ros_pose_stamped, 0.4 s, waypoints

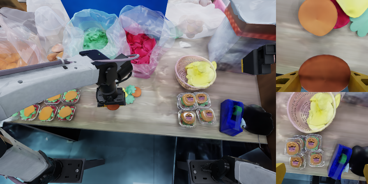R 274 -351 310, 44 0 -90, 3 -100 1, 94. L 251 103 78, -5 3 -100, 9 -99 -4, 52. Camera 53 -3 569, 46 0 -89, 1 -100 1
right_pose: {position: {x: 0.2738, y: -0.3508, z: 0.3096}, orientation: {x: 0.974, y: 0.016, z: 0.227, w: 0.003}}
right_gripper: {position: 0.0940}
left_pose: {position: {x: 0.2505, y: 0.1031, z: 0.0784}, orientation: {x: -0.998, y: -0.047, z: 0.023, w: 0.018}}
left_gripper: {position: 0.0519}

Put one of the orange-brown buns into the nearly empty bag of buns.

right_pose: {position: {x: 0.2738, y: -0.3508, z: 0.3098}, orientation: {x: 0.974, y: 0.016, z: 0.227, w: 0.003}}
left_pose: {position: {x: 0.2565, y: 0.0991, z: 0.0971}, orientation: {x: -0.999, y: -0.047, z: 0.005, w: 0.000}}
left_gripper: {position: 0.0474}
